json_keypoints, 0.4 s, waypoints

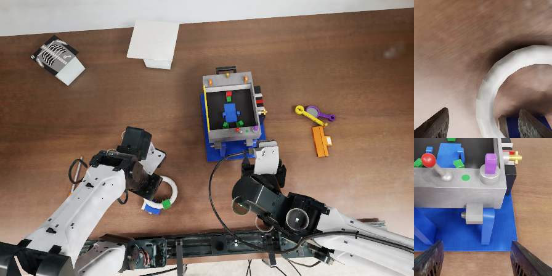R 223 -100 120, 82 2 -58, 3 -100 -1, 50. L 181 207 40, 0 2 -100, -48 -88 -1, 53. Camera 61 30 791, 31 -1 -95, -7 -100 -1
{"right": {"points": [125.2, -102.4, 189.6, 222.1, -64.4, 120.4, 223.9, -134.7, 120.0]}, "left": {"points": [181.9, 205.2, 160.4, 163.7, 175.1, 40.0, 198.9, 239.3, 40.9]}}

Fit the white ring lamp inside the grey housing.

{"right": {"points": [125.1, -102.7, 189.4, 222.0, -64.6, 120.1, 223.9, -134.9, 119.8]}, "left": {"points": [181.8, 203.4, 151.7, 163.0, 174.1, 31.0, 199.5, 239.0, 32.5]}}
